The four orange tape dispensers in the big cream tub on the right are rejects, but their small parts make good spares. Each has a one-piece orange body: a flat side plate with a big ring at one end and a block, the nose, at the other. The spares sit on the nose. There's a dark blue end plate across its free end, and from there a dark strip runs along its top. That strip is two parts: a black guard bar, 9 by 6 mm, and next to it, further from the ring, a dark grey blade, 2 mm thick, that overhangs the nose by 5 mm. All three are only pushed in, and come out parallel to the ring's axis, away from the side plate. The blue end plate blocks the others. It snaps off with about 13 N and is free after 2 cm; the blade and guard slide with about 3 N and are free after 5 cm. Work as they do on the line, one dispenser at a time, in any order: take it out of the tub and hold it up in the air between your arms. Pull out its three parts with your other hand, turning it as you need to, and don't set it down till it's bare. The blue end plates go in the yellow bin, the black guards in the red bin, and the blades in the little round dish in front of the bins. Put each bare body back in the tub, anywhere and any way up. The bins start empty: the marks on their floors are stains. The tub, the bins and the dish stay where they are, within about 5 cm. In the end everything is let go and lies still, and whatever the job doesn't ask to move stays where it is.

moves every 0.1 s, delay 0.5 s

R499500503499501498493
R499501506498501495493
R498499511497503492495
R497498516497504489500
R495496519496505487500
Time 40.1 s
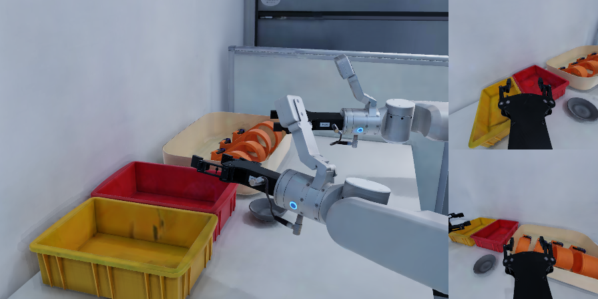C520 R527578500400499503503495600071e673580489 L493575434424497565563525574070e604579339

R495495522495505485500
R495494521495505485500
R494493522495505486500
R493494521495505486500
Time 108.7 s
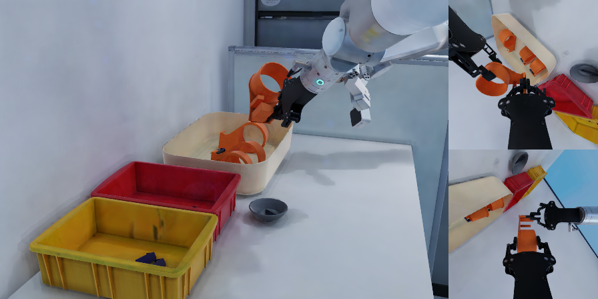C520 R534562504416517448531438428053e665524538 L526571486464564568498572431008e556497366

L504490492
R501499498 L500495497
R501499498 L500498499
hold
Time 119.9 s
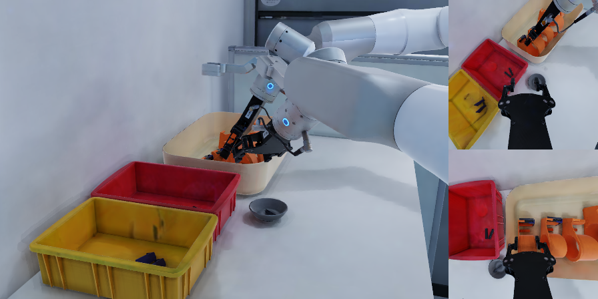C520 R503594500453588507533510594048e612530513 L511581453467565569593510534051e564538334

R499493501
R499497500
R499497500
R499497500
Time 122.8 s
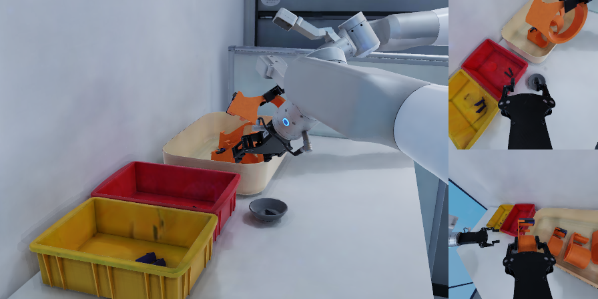C520 R522566499418543464481538590048e656531536 L511581453467565569593510534051e564538334

R508503501498497505490
R508503501498497505490
R507502502498498504490
R507502501498498504490
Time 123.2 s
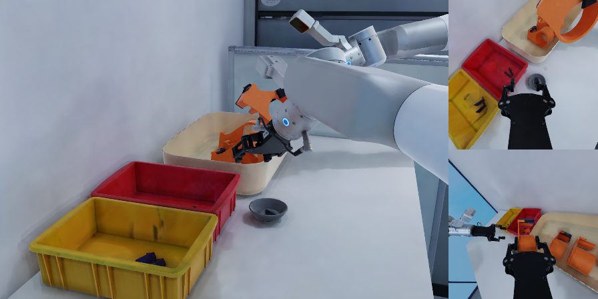C520 R528564500415528455467539586048e663530536 L511581453467565569593510534051e564538334

R505502500512496510490
R502504500526494516490
R501502499535492522490
R500501500540491525490
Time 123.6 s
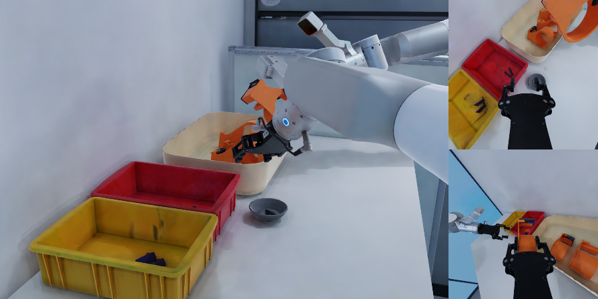C520 R531563500415521451461539583048e665531536 L511581453467565569593510534051e564538334

R500501499542491526490
R500500500542491526490e501504499
R500500499542491526490e501505499 L502497505500501501500
R500500499541491526490 L504493509
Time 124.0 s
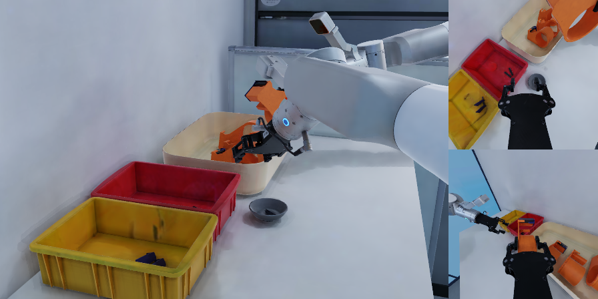C520 R532563500416518450450508586048e666530536 L511581453467565569593510534051e564538334

R501500497538491524490 L510486519499503503500
R500499499534492522490 L514480526499504504500
R500500499525494516490 L513482524499503503500
R500500499523495515490 L512482524499503503500
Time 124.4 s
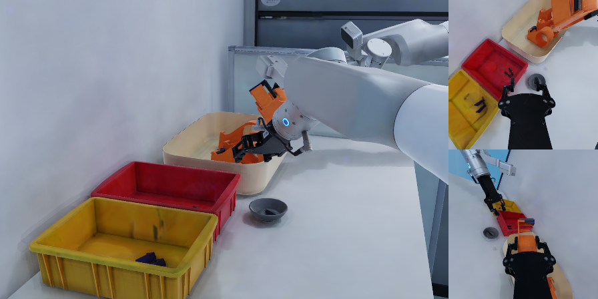C520 R532564501415518450453430553048e665530536 L511581453467565569593511534051e564538335

R500500498527494517490 L513480527499503503500
R500500498527494516490 L514478528499504503500
R501500498514497509490 L509487517500503502500
R501500498513497508490 L506489513500502502500
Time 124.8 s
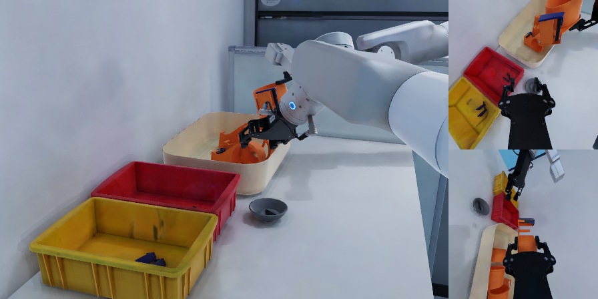C520 R532564500416518449474404509048e665531536 L515576460467565569594515531051e562538339

R501502498518495511490 L507490514
R501500498517496511490 L508488516499502502500
R500500499513497508490 L506490513e495490510
R501500497510497506490 L504492510e495488507
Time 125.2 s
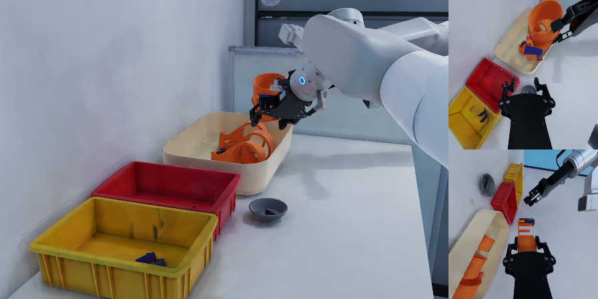C520 R532563500415518450497404471048e665530536 L520569469468564569595519527051e559536347

R500500499509498506490 L503494507499501502500
R501501498505499503490 L502497505
R501501498507498504490 L502498505
R501501498512497507490 L502497505
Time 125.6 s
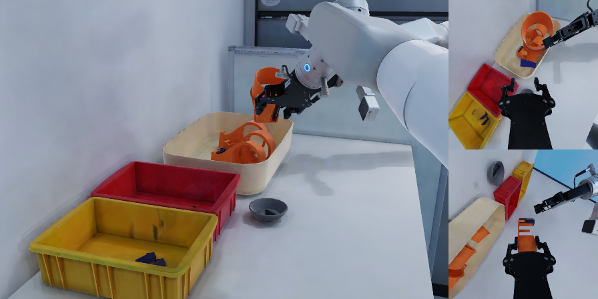C520 R532564500416518450513415448048e665530537 L523565474467564569595521525051e558535351

R500501499514497509490 L503496506500501501500
R501501498514496509490 L504495506e497489503
R501501498509497505490 L502496504e497487502
L500497502
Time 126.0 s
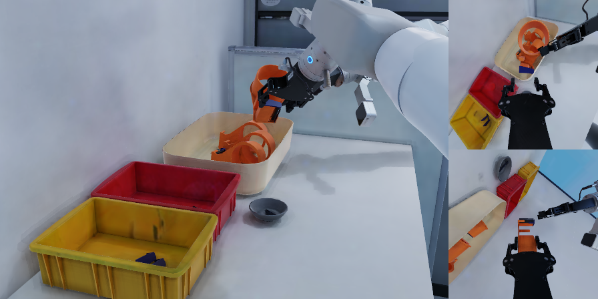C520 R532564500416518450520424439048e665530537 L524563476467564569594523524051e556532353

hold
hold
hold
hold
